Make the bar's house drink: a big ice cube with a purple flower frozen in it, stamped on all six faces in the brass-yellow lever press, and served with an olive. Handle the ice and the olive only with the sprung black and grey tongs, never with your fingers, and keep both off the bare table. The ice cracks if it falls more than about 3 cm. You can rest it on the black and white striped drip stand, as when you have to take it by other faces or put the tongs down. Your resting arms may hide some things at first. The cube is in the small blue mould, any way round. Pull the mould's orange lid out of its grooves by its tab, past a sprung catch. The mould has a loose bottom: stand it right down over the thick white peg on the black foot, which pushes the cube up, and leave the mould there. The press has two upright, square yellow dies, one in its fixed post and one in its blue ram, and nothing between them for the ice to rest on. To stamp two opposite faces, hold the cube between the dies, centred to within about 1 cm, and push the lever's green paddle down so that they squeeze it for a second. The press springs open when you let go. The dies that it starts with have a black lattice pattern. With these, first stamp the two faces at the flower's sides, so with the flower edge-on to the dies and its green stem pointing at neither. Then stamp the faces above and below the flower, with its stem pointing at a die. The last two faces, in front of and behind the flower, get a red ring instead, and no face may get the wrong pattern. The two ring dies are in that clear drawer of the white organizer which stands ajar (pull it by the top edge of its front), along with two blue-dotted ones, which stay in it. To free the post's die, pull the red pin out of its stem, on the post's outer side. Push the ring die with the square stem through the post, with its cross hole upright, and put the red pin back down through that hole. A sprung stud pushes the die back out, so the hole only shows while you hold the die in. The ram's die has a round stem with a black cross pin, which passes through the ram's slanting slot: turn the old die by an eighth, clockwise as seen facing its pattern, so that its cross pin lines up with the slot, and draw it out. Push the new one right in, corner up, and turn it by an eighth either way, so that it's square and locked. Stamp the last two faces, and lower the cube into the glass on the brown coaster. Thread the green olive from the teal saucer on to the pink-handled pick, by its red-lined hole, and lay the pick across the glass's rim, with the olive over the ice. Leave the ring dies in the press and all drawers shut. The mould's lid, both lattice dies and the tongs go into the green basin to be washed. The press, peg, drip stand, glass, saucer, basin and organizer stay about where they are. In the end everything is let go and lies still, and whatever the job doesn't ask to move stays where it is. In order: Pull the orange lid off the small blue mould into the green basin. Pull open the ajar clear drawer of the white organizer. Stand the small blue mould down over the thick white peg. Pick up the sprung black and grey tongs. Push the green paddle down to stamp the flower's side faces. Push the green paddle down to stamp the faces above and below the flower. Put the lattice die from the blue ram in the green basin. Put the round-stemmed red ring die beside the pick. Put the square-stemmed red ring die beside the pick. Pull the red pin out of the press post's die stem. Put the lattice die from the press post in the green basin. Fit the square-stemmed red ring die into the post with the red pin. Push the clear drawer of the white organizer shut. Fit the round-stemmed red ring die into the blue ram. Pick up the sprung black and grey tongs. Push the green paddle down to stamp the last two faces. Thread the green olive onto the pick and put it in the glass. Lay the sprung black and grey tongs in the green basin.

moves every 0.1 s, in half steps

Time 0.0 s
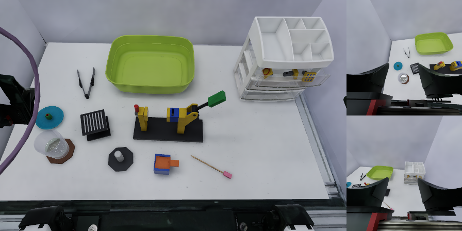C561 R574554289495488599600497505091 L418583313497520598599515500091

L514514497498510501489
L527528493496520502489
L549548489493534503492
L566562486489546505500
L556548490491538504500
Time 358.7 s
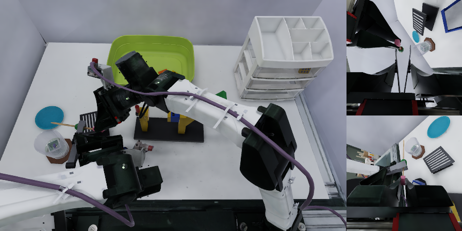C561 R449628313412543480514564575012 L443626300453540579493587451045

R507508497 L497494499
R507508497 L496494500
R507508495 L496494500
R507508497 L496494500
R506508498 L495490493499504498500
R504506498 L495486487500506496500
R504504498 L494484479500508489500
L496484474499510487500
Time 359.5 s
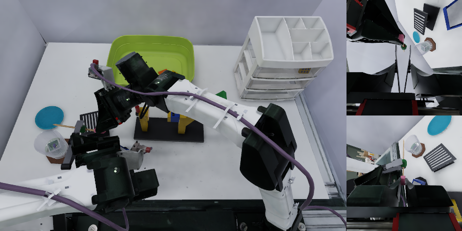C561 R450628312413544479516565574012 L442624298457541581494588452045

L493490473496512484500
L489492474494512481500
L488494477493514477500
L491492478493514477500
L493494477492516480500
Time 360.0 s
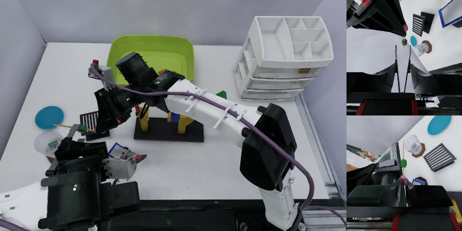C561 R450628312413544479516565574012 L440620294472547583505588452045

L495496478492518481500
L496498480491516484500
L497498482491516484500
L499500487494510491500
L505502491495506498500
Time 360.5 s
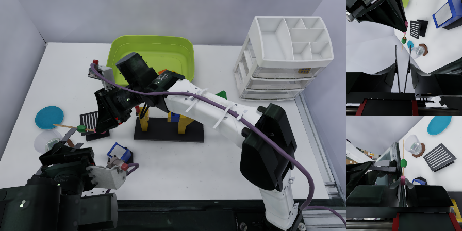C561 R450628312413544479516565574012 L437619291486552584511586449045

L507504497
L510506498
L510506498
L510504498
L510504498
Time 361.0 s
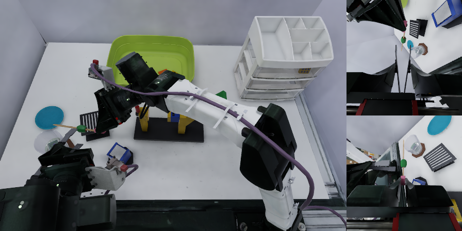C561 R450628312413544479516565574012 L437619291485553584510585448045

L508502499
L506500500
hold
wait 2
R520502501500502500490
R537504500
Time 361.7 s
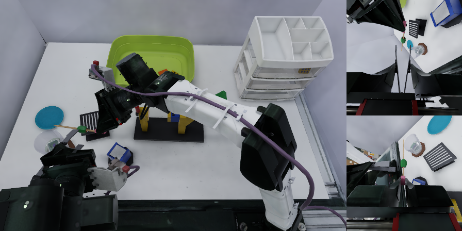C561 R451631312413545479517566573012 L438619290485553583508585448045

R560502493 L503480514500498494500
R574478492507502506490 L506462526500496489500
R571458493512500513490 L512438540500496483500
R562450492513496516490 L513426549501494480500
R550456491513494516490 L517420553501498480500
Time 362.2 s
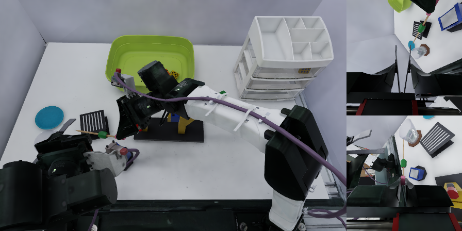C561 R464633310414548481522567571012 L438611295485555582517584448045

R531468492510492513490 L518444540501502487500
R534478488506492510490 L523450547500502485500
R539478489506492510490 L527452556499502481500
R552478483506492509490 L529440570500496474500
R539472489506494510490 L530450557502500478500
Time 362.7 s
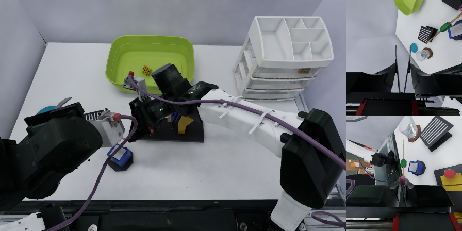C561 R472634309414547482521566572012 L439600304487556581527581448045

R532468489508492510490 L538468567502502473500
R529474486506492509490 L539480575501500470500
R532482483503492507490 L535478592504494462500
R526482485503494507490 L543478601508494456500
R517480489503494507490 L549488605509496453500
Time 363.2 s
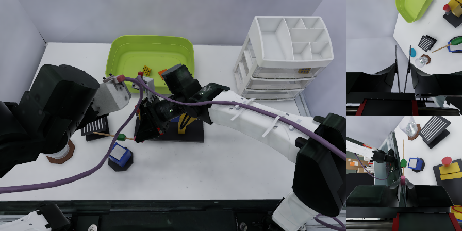C561 R477633308413547482521566573012 L443599317489561579540575447045

R509478490503492507490 L550494607509498453500
R505478491503492507490 L550500607511496452500
R503478492503492507490 L550500607513496452500
R503480492503494507490 L548502608513494452500
R504480494502494506490 L538492584513496458500
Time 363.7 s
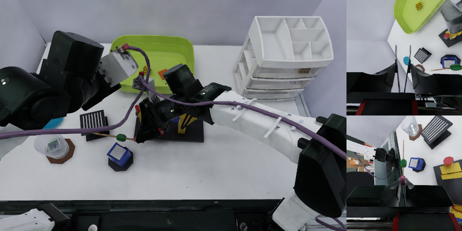C561 R477632307413545481518565574012 L448605334496565576555565448045

R504484494 L538494584515494457500
R503490497 L537498586517494456500
L538504599517490452500
L532498584517492461500
L533500586516492459500
